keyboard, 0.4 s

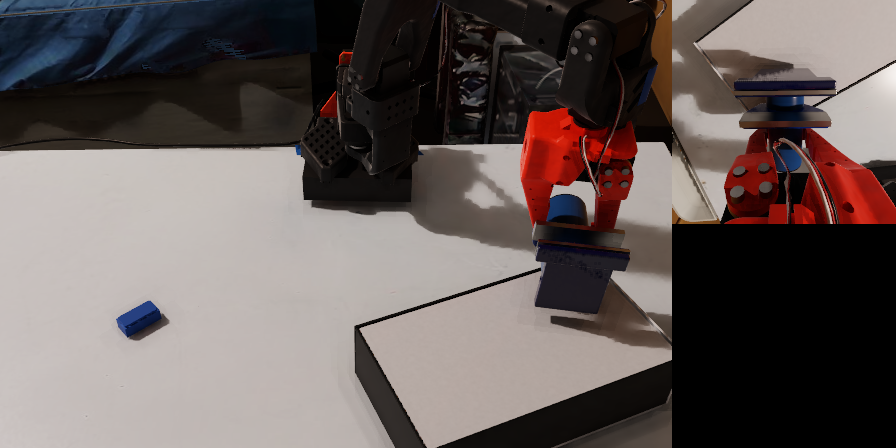R 157 356 412, -4 100 2, -99 -4 16, 28. Camera 447, -2 64 77, 100 2 0

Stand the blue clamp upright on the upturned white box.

> a13 f4 s27 e6 x28
